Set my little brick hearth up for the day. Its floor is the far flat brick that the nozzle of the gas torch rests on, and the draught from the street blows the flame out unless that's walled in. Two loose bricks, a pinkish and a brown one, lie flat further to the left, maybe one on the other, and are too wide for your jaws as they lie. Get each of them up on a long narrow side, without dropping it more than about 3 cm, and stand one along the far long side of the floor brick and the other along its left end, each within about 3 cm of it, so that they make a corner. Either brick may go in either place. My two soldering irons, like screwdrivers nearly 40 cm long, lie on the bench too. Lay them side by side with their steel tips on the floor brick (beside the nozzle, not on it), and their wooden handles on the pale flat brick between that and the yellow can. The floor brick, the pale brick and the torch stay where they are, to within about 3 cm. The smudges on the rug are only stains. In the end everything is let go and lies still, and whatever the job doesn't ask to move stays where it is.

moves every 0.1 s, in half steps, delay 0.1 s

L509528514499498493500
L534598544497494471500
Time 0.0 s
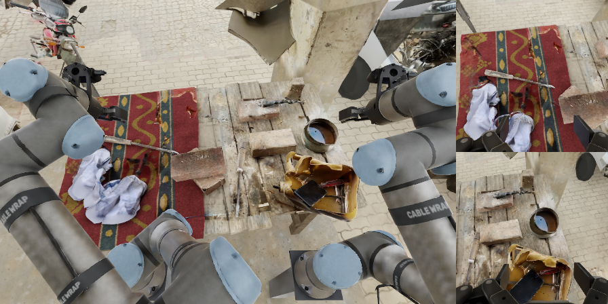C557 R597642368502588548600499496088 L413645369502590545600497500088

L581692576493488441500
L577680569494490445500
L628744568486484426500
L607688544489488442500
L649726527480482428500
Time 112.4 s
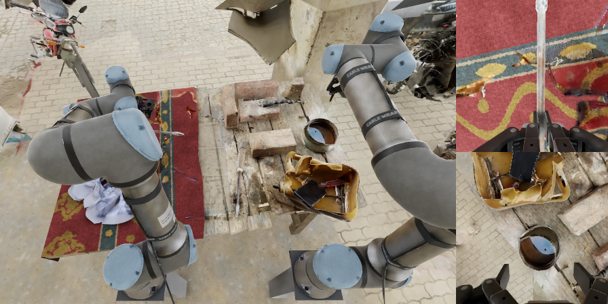C557 R610672412500600500410500545087 L407722421500600500496500400011

L593480550500454500490
L602478551500452500490
L610476552500448500490
L620476551500446500490
L627474551500444500490
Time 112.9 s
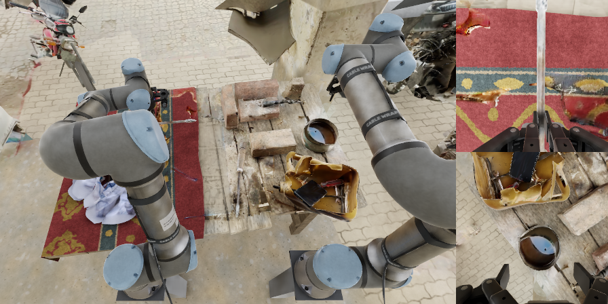C557 R610672412500600500410500545087 L421719429500600500520500402011

L635474547500442500490
L641474545500440500490
L647472540500438500490
L653472538500436500490
L658472531500436500490
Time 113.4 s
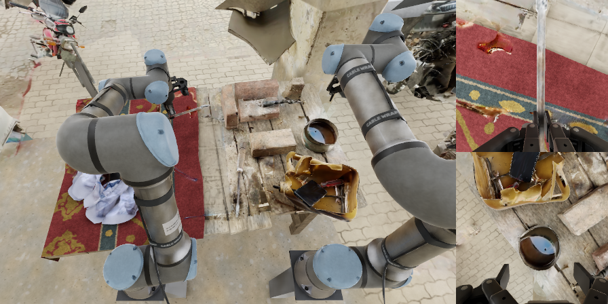C557 R610672412500600500410500545087 L442715436500600500549500413011

L662472527500436500490
L666472522500436500490
L666472516500436500490
L668472509500436500490
L669472504499436498490
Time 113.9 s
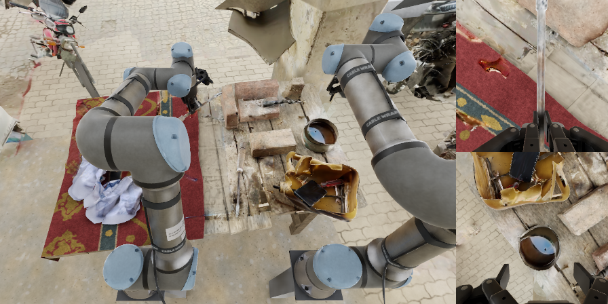C557 R610672412500600500410500545087 L466711439500600500575500434011

L666472498499436498490
L667472492500436500490
L665472486500438500490
L661474481500440500490
L656474478500442500490
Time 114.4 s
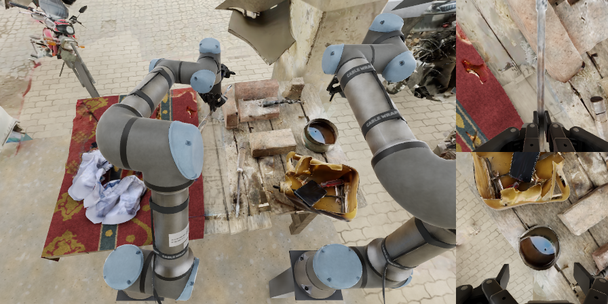C557 R610672412500600500410500545087 L491707439500600500593500462011

L649476473500444500490
L644478470500446500490
L637480468500450500490
L627480465500452500490
L619482465500456500490
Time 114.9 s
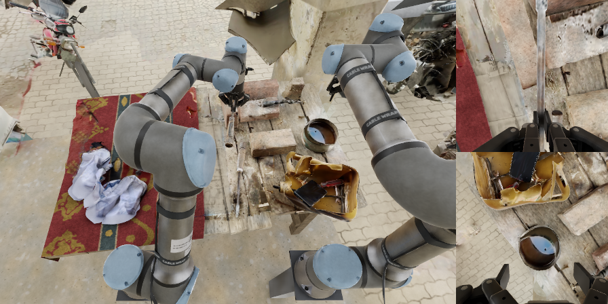C557 R610672412500600500410500545087 L512704435500600500599500490011

L609482465500460500490
L597484467500464500490
L587486470500468500490
L575488472500472500490
L563490476500476500490
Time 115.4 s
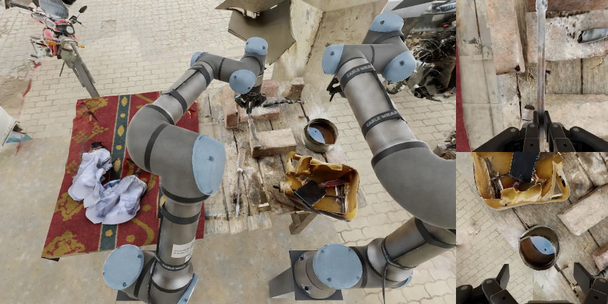C557 R610672412500600500410500545087 L527701430500600500600500509011

L550492479500482500490
L537494485500486500490
L524496491500492500490
L513498494
L507498496
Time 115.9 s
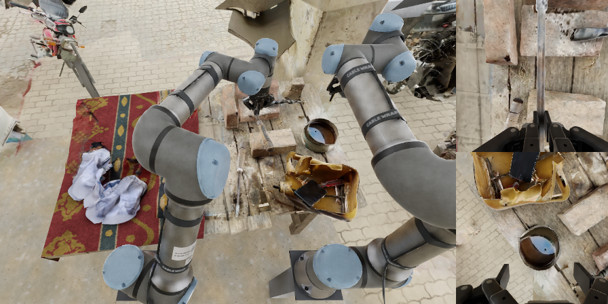C557 R610672412500600500410500545087 L533701428500600500599500517011

L504498499
hold
L502510499
L500524500
L500536500
L500546500
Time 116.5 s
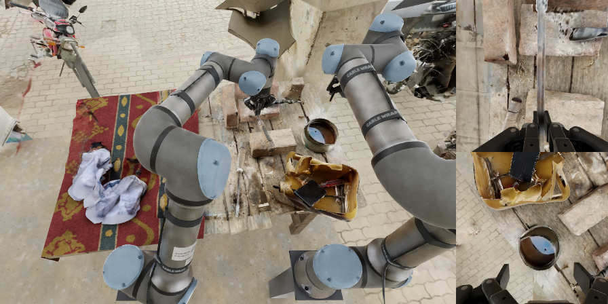C557 R610672412500600500410500545087 L534702427500600500598500518011

L500550500
L499550498
L499552498
L499552498
L499552498
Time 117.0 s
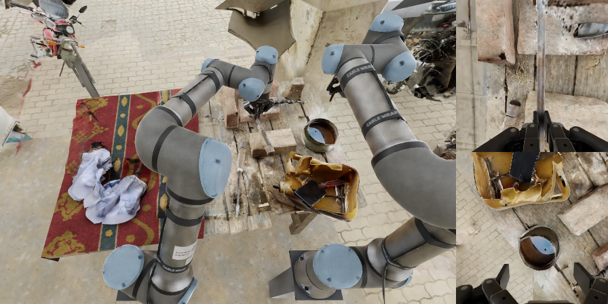C557 R610672412500600500410500545087 L534709427500600500598500518011

L499552498
L500552500
L498552501
L498552501
L497552500
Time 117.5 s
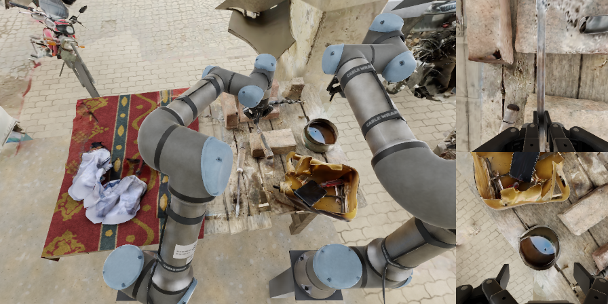C557 R610672412500600500410500545087 L534716427500600500598500518011

L499552498
L499552498
L499548498
L497544500
L497536500
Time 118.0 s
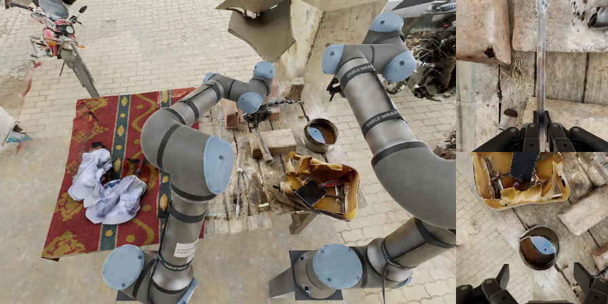C557 R610672412500600500410500545087 L534723427500600500598500518011

L497528500
L497524500
L497520500
L499516498
L500512500
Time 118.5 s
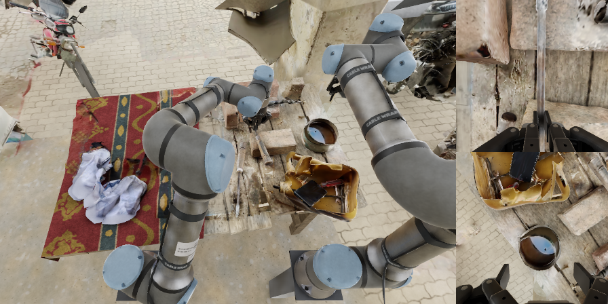C557 R610672412500600500410500545087 L534727427500600500598500518011

L500510500498500501519
L498506501498500501519
L498504501500500500519
L498502501500500500519
L499502498500500500511
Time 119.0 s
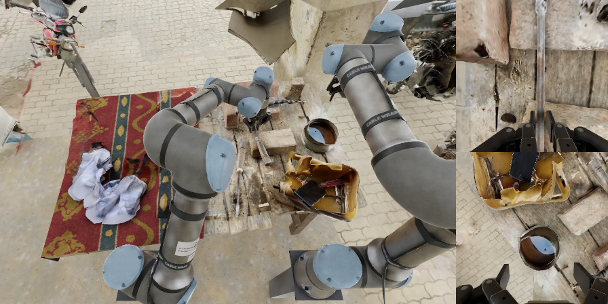C557 R610672412500600500410500545087 L534728427500600500598500518030

hold
hold
hold
hold
hold
hold
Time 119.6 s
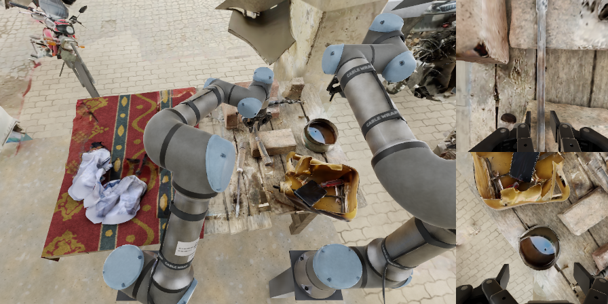C557 R610672412500600500410500545087 L534729427500600500598500518030

hold
L500484503
L500472503
L500462503
L500452503
L501450502
L500448500500500500540
L500446500500500500540
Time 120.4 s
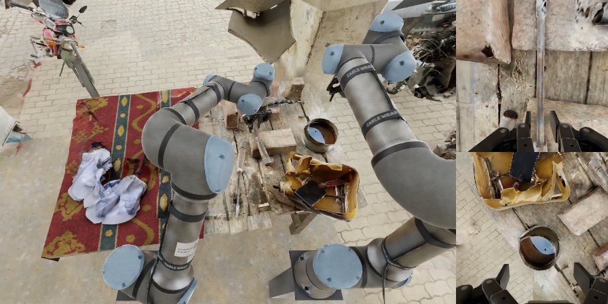C557 R610672412500600500410500545087 L534723427500600500598500518030

L500446500500500500540
L501446502500500500540
L501450502500500500540
L501462502500500500527
L501474502500500500517
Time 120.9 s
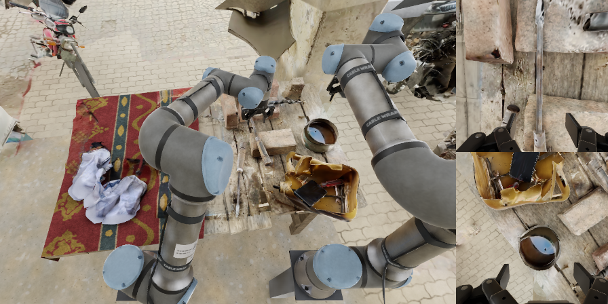C557 R610672412500600500410500545087 L534716427499600500598501518070

L500484500500500500518
L500490500500500500506
L500494500
hold
hold
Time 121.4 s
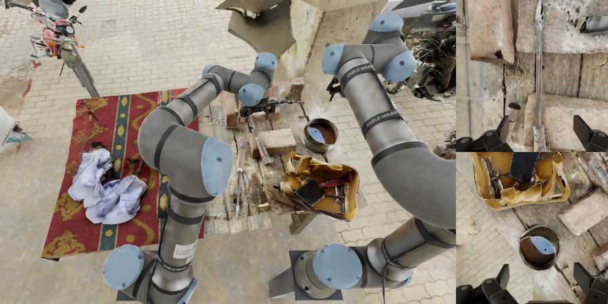C557 R610672412500600500410500545087 L534714427499600499598501518087

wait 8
L500502497500496500500
L499502496500492500500
L498502491500486500500
L497500487500478500500
L497498484502472499500
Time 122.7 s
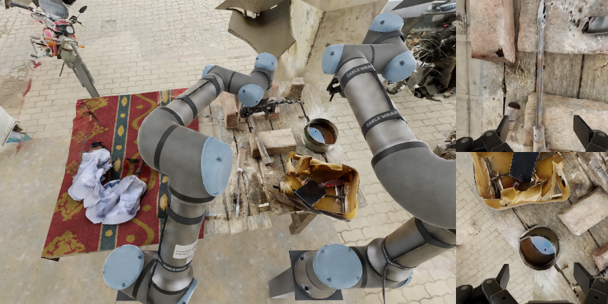C557 R610672412500600500410500545087 L533714427499600499598501522087

L496498480502466499500
L495498475502460499500
L494500471500454500500
L492500468500448500500
L492500465500444500500
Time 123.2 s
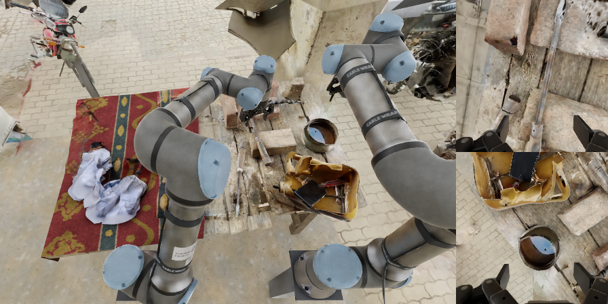C557 R610672412500600500410500545087 L532714423500600500591500541087

L491500461500438500500
L490500459500434500500
L489502455500430500500
L489502452500426500500
L488504451500424500500
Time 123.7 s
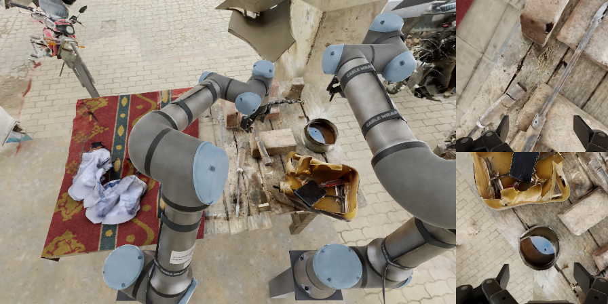C557 R610672412500600500410500545087 L531715417500600499573501569087

L487504446502420499500
L485504445502418499500
L484504443502414499500
L483506442500412500500
L483506439500410500500
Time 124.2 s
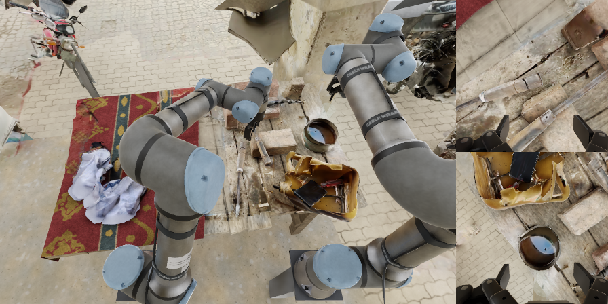C557 R610672412500600500410500545087 L528716409500600500537500593087

L482508437500410500500
L482508437500410500500
L481508436500410500500
L481508436500408500500
L479510434500408500500
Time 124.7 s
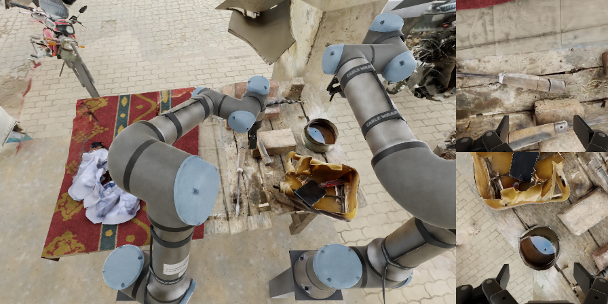C557 R610672412500600500410500545087 L525717400500600500491500600087

L479510434500408500500
L479510434500410500500
L479510437500412500500
L479512437500414500500
L480512438500416500500
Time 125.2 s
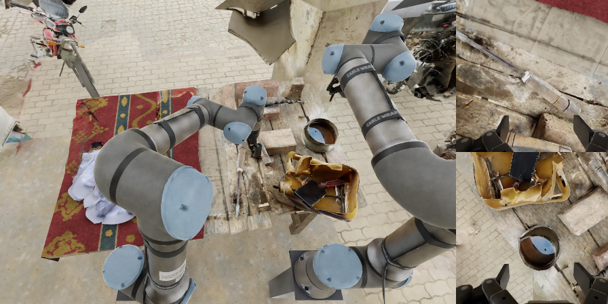C557 R610672412500600500410500545087 L522719390500600499446500584087

L480512438500418500500
L480512441500420500500
L481512443500424500500
L481510446500428500500
L482510447500432500500
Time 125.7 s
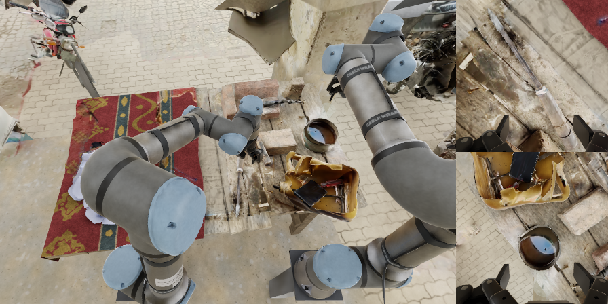C557 R610672412500600500410500545087 L519721381500600499416500555087

L483510452502436499500
L483510454502440499500
L486510457502444499500
L487508462500450500500
L488508466500456500500
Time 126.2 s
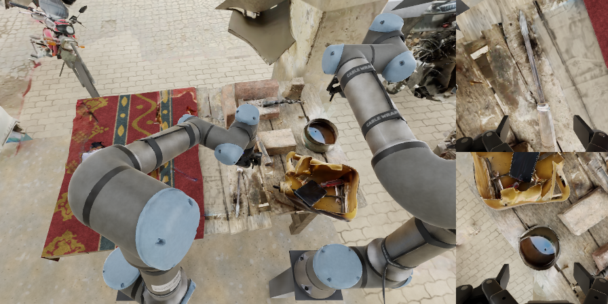C557 R610672412500600500410500545087 L516723374500600500403500526087

L490506472500462500500
L491504476500468500500
L495504481500476500500
L497502487500484500500
L498500491500490500500
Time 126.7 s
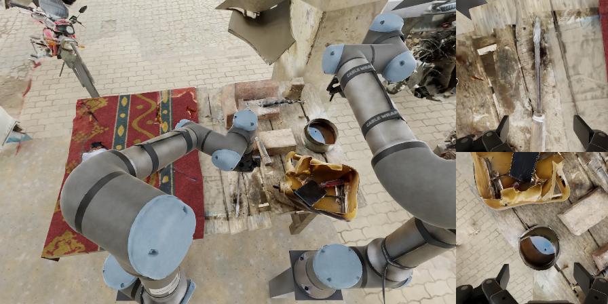C557 R610672412500600500410500545087 L515724370500600500400500508087

L499500496
hold
hold
hold
hold
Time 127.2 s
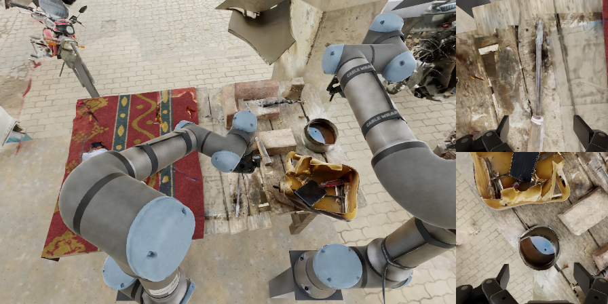C557 R610672412500600500410500545087 L515724369500600500400500506087

L500510500500500500460
L500522500500500500460
L498534501500500500460
L498544501
L497550503500500500467
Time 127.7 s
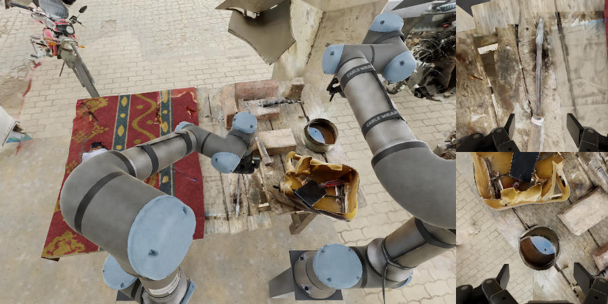C557 R610672412500600500410500545087 L515726369500600500400500506057

L497552503500502500483
L497550503500502500493
L497550503500502500493
L498550501
L497552500
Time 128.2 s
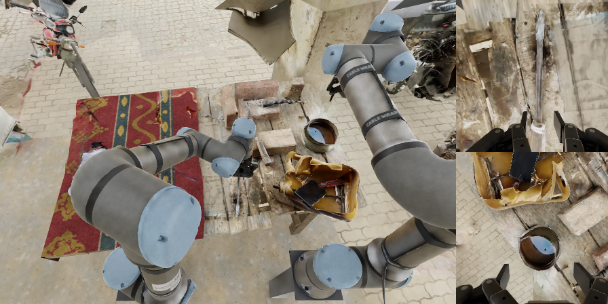C557 R610672412500600500410500545087 L514734370501600500400501506040

L497552500
L497554500
L497548500
L498544501
L500542500
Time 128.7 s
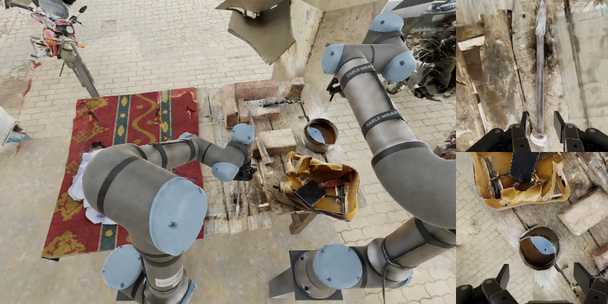C557 R610672412500600500410500545087 L514741370501600500400501507040

L500534500
L500528500
L499520498
L499514498
L499508498498500501460
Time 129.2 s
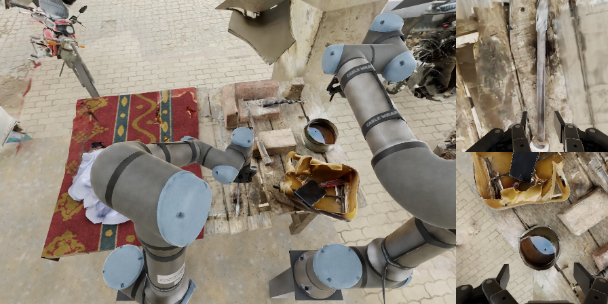C557 R610672412500600500410500545087 L514745370501600500400501507040

L499506498498500501460
L500504500498500501460
hold
L500500503500500500474
L500500503500500500489
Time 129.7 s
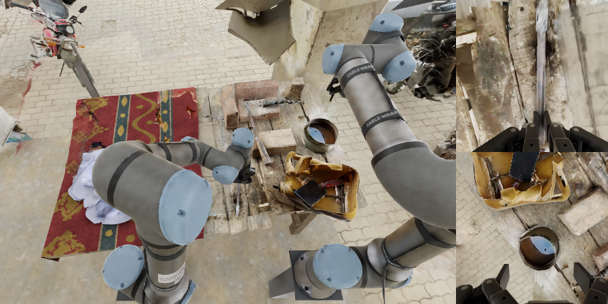C557 R610672412500600500410500545087 L514745370500600500400500507011

L500498500500500500489
L500496500500500500489
L500488500
L500480500
L500468500
L500458503
L500452503
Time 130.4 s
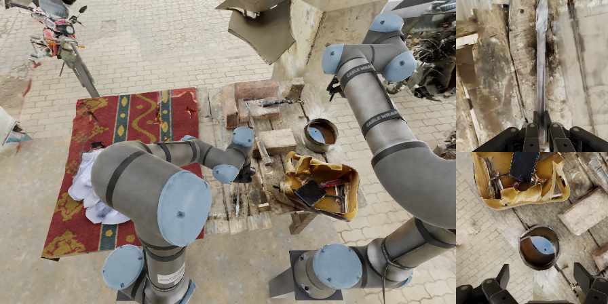C557 R610672412500600500410500545087 L514743369500600499400500507011

L500448503
L500446503
L501446502
L501446502
L501454502
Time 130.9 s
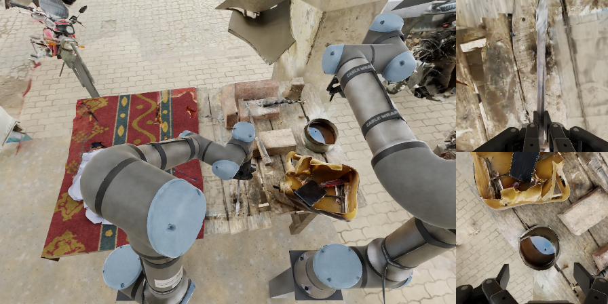C557 R610672412500600500410500545087 L514736369500600499400500507011

L501454502
L500454503
L500450503
L500448503
L500446503
